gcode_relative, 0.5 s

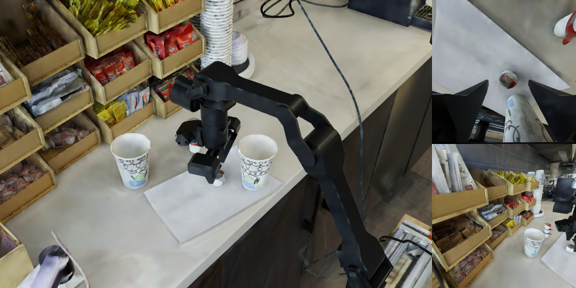R 396 21 48, -4 0 -100, 39 -92 -2, 72. Camera -169 641 868, 50 -55 -66, -74 -67 0

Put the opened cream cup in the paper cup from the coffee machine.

G91 G1 X1.0 Y-0.3 Z-4.3 A0.0 B0.0 C0.0 S44.1
